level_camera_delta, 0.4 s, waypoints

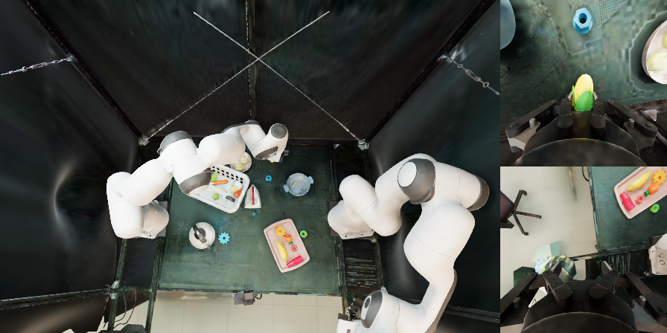R 344 1156 -190, 0 100 0, 20 0 98, 85. L 114 1351 577, 3 99 12, -96 -1 26, 36. Camera 1377, -1 94 35, 100 1 0

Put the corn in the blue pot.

R500500500 L495487495500499500464
